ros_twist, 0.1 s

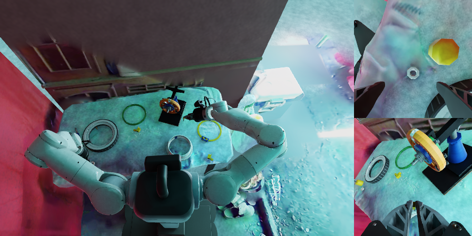R 459 -122 229, 29 70 -66, 50 -70 -51, 7. L 284 476 78, 0 -1 -100, 85 52 -1, 77. Camera -169 -33 1320, 50 -3 -86, -5 -100 0

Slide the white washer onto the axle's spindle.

right_twist: {linear: {x: 0.000, y: 0.000, z: 0.000}, angular: {x: 0.00, y: 0.00, z: 0.00}}
right_gripper: {position: 0.000}
left_twist: {linear: {x: 0.001, y: -0.010, z: -0.065}, angular: {x: 0.00, y: 0.00, z: 0.00}}
left_gripper: {position: 0.060}
